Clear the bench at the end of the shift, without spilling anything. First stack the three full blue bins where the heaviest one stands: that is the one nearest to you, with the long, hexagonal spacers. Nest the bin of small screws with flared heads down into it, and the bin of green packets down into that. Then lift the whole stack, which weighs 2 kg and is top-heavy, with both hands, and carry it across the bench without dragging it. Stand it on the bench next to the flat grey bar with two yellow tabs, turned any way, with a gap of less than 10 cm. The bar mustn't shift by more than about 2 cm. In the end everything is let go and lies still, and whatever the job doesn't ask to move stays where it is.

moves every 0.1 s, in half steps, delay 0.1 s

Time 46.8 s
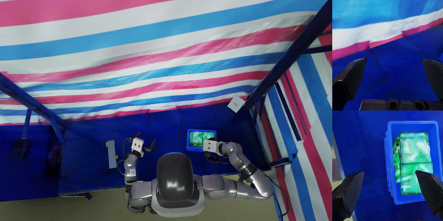C568 R551752299448584516514489598075e591711251 L478758318543531585590495456082e463753237

R558494506511512521500e487524449 L580536479502524500500
R558504504509512521500 L582536478502524500500
R556510500508514523500 L580536477502522500500
R546522501506514522500 L580538477502524500500
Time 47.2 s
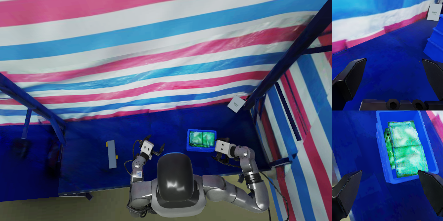C568 R559752300440576525524487596079e589716241 L489764315553530579584495446082e466753234

R538534499506514522500 L580538477502524500500
R530544498504514522500 L580538477502524500500
R518550497504514524500 L582536478502524500500
R508554499504512524500 L584534480502524500500
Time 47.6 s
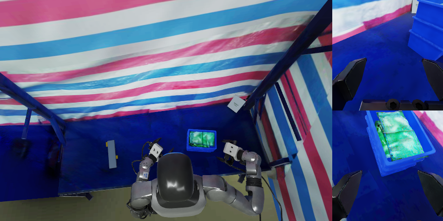C568 R567759301433564537536486592079e585724238 L503772311564531571575497434082e468753234

R502556500502512524500 L584534480502524498500
R496556502502512524500 L585532484502524498500
R490556503502514524500 L589532488502524498500
R488552505502512522500 L585528490502522500500
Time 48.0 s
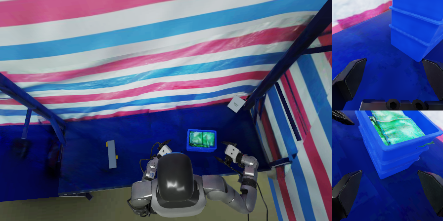C568 R567768302427552545547489588079e581732239 L516778309572530562566497425082e470755237

R492536501501508514500 L561520490500516500500
R490532503501508514500 L547512491500514500500
R485532507503508516500e489518515 L540506497502514498500
R483532509503508518500e487520521 L540504499502514498500
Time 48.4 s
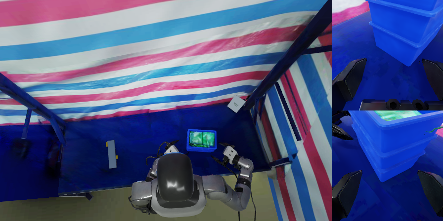C568 R565774303426544551553492585079e577738241 L524782309577531557560498420082e473756241

R485526507503508516500 L534504496502512498500
R488520505503506514500 L530500496500510498500
R490516503503506512500 L522498496500508496500
R492512503501506512500 L516494495500506496500
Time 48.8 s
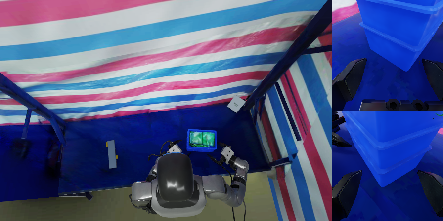C568 R562780306425536556558495581079e574742245 L528783309579531552555498417082e474756245

R490510503501506512500 L512494495
R490510505503504512500 L512490497
R490510503503504512500 L512492499
R494506500501504508500 L510492499
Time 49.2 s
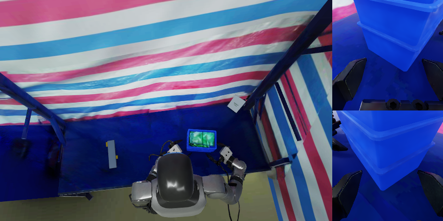C568 R560782307425530559561497579079e572744248 L529784309580531551555498416082e474756245

L508492499
L506494496
R500496500 L504496498
R500496500
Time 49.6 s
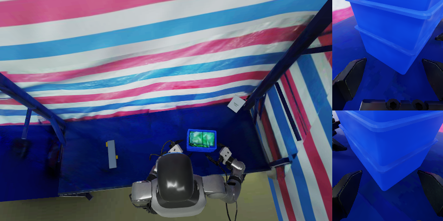C568 R560783307425529560562499578079e571744249 L530783309581530551553498416082e474756245

hold
hold
hold
hold
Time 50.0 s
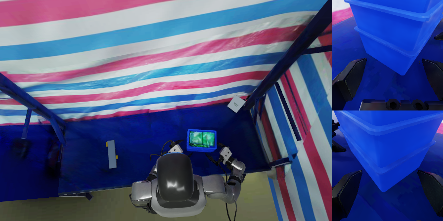C568 R560783307425528560563499578079e571744249 L530783309581529551553498415082e475757246

R489502509 L519502509
R479504521 L541504517500502500500
R469504518500496502500 L545500509500506500500
R475504508e495504508 L524504500500506502500e505500516
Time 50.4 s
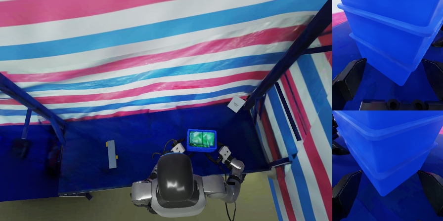C568 R559783309426528561563499578079e571745249 L534782311582528550553497415082e477757247

R470502500500490502500 L525496490502508500500
R466500500502486502495 L529490484502512496493
R460498497504484504495 L535484480501514492493
R460498495504484504495e493504508 L535484480501514492494e503500508
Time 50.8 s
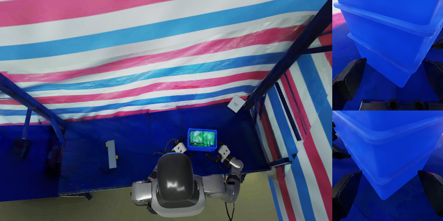C568 R558783310426528562564498577080e571745249 L535782312581529552554499416082e477757249

R454496495504482506505 L540480477501516492504
R446496494504478506500 L548476471501520490500
R448490498506478506500 L550466473503520488500
R450484501510478507500 L554456476507520484500
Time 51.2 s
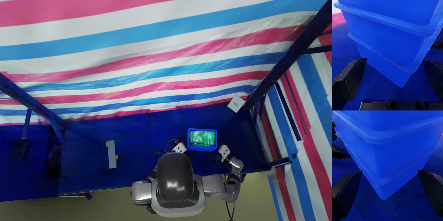C568 R559783310427528562564498577080e571744249 L535782312581529552554499416081e476757249

R450484501510478507500e491506509 L552458475507520484500e509500511
R450480505512478507500 L554446480511520483500
R449474509516478507500 L557436482513520481500
R449468509518478505500 L555426484515520479500
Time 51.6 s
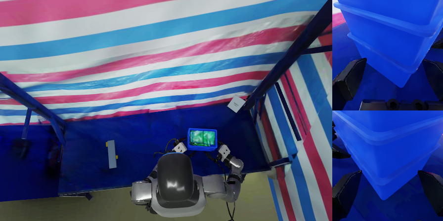C568 R559783310427529561564498577080e571744250 L535782312580529552555499416081e476757250

R451460511520480505500 L555416486518520477500
R451450511520480505500 L555408484518520477500
R451440509520478505500 L553400484520522475500
R449432509522478507500 L553392482520522475500
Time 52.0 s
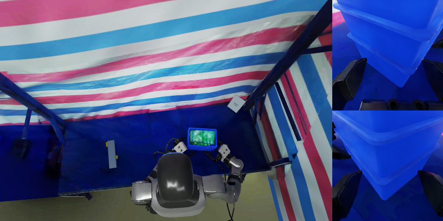C568 R558782310427529562565499576080e572744248 L535782312580531552555498417081e476757250

R451428507522478507500 L554388480520522475500
R453432507522478507500 L556388478520522473500
R453434507522478507500 L556388478522522473500
R454446505520478507500 L556400478522524473500
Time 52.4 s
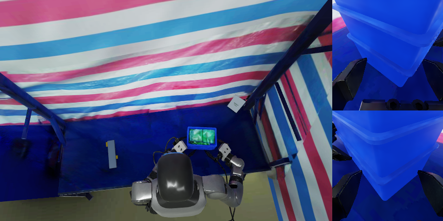C568 R558777311427528562564498577080e573742245 L534777313579531552556498417081e475757249

R456454505520478507500 L556408476522524475500
R456460503520478507500 L556414476520524475500
R456462503520480507500 L556416476520524475500
R456462503520480507500 L558416478522524473500
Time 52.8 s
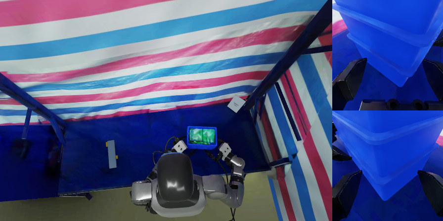C568 R558775311427528562564498577080e574741244 L534776313579532553556498417080e475757249

R458462505520480507500 L558416478522524473500
R458462505520478507500 L558416478522524473500
R456462505520478507500 L558416478522524473500
R452462505520476507500 L554414476522522473500
R446460504520474507500 L550412473522520471500
R434458503522470507500 L540410473522516471500
